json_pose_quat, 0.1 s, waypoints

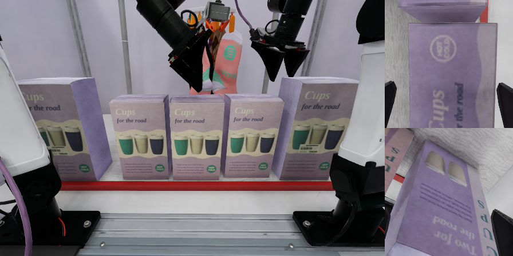R 286 -248 279, 22 14 -97, 54 -84 0, 85. L 190 -5 274, 3 -69 -72, -100 0 -4, 86. Camera -250 7 338, 92 1 -39, 1 -100 0
{"right": {"position": [0.286, -0.248, 0.279], "rotation": [0.038, -0.951, -0.282, -0.124], "gripper": 0.085}, "left": {"position": [0.190, -0.005, 0.274], "rotation": [0.248, 0.653, -0.661, 0.276], "gripper": 0.086}}

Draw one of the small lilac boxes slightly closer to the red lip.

{"right": {"position": [0.282, -0.219, 0.288], "rotation": [0.064, -0.895, -0.404, -0.178], "gripper": 0.086}, "left": {"position": [0.188, 0.002, 0.287], "rotation": [0.234, 0.670, -0.663, 0.235]}}
